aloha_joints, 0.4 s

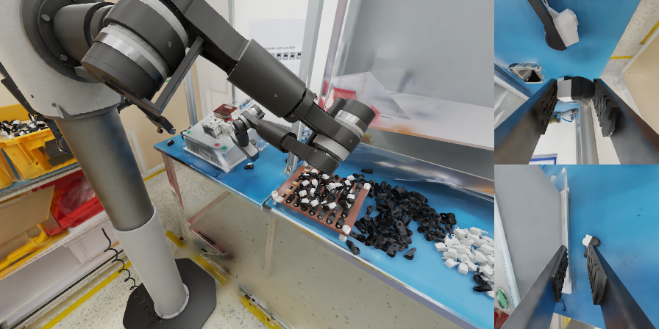R joints -52 48 19 -111 22 56 88, 476 -252 110, 57 28 -77, -13 -90 -42, 21. L joints 82 106 -87 -100 -162 -76 3, 465 313 73, 55 2 -84, 4 100 4, 36. Camera -212 -737 629, 67 47 -57, 58 -82 0
[1.423, 1.858, -1.514, -1.743, -2.827, -1.323, 0.044, 0.45, -0.902, 0.836, 0.337, -1.936, 0.382, 0.986, 1.537, 0.26]

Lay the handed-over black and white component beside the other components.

[1.400, 1.848, -1.567, -1.706, -2.845, -1.320, -0.020, 0.00, -0.997, 0.908, 0.407, -1.833, 0.420, 1.003, 1.811, 0.26]
